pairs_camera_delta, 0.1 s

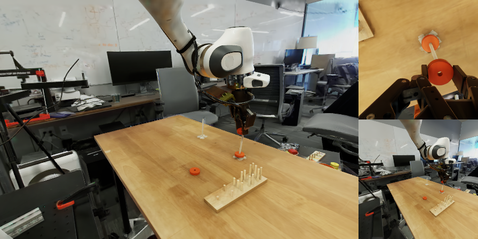R 236 37 665, 18 89 42, -24 -38 89, 36. Camera 371, -6 -95 -30

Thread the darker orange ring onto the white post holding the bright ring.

position x=+2 y=+3 z=+5 rotation rx=+0.2 ry=-0.5 rz=+0.1 grip=-36
